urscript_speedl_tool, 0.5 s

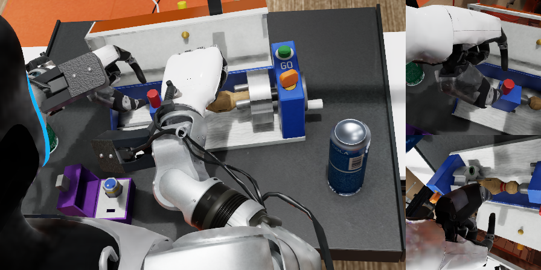R -109 626 526, 9 87 48, -8 -47 88, 28, tips 11 83 183, 0 126 183, -11 83 117, -28 85 117, -46 87 119. L -197 627 537, 58 81 7, 1 8 -100, 34, tips 6 -76 185, -4 -128 181, -16 -83 118, -33 -83 117, -51 -87 118. Camera 740, -13 81 57, 99 16 0

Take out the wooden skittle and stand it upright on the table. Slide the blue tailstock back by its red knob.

speedl(in_tool([0.004, -0.005, 0.033, 0.02, 0.00, 0.04]), a=5) # right
rq_move(162) # right
set_thumb([0.000, 0.000, 0.000]) # right
set_index([0.000, 0.000, 0.000]) # right
set_middle([0.000, 0.000, 0.000]) # right
set_ring([0.000, 0.000, 0.000]) # right
set_little([0.000, 0.000, 0.000]) # right
speedl(in_tool([-0.003, 0.000, 0.000, 0.00, 0.00, 0.00]), a=5) # left
rq_move(168) # left
set_thumb([0.000, 0.000, 0.000]) # left
set_index([0.000, 0.000, 0.000]) # left
set_middle([0.000, 0.000, 0.000]) # left
set_ring([0.000, 0.000, 0.000]) # left
set_little([0.000, 0.000, 0.000]) # left
